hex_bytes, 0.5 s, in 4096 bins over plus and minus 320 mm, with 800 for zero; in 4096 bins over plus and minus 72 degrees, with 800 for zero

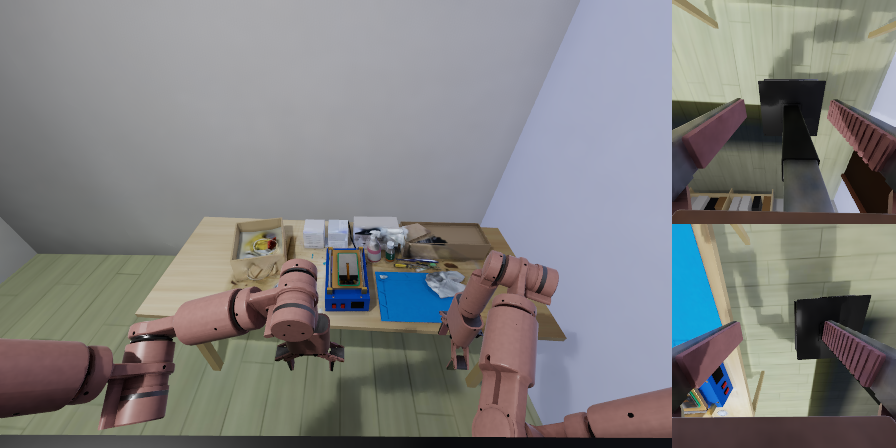R 285 699 327, 0 100 0, -6 0 -100, 81. L -56 647 267, 0 100 0, 100 0 -2, 81. Base. Camera 908, 0 64 77, 100 0 0

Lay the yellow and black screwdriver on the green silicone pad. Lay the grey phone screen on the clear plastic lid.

80080080080080080000080080080080080080000089A7E3800
